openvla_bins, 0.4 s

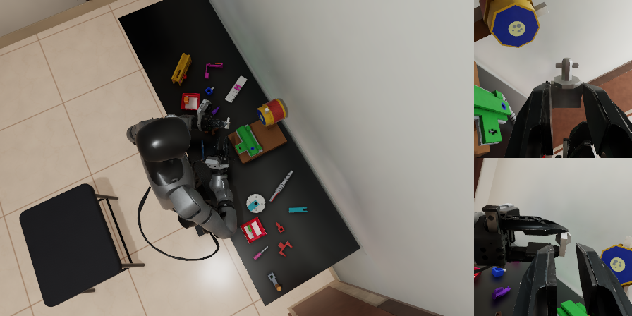R -53 -71 1140, 9 -99 -12, 93 13 -35, 18. L -42 -130 1155, 96 6 -28, -28 8 -96, 26. Camera 1257, 0 -28 -96

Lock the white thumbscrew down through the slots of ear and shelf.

128 128 128 128 128 128 57 127 131 124 118 133 126 0
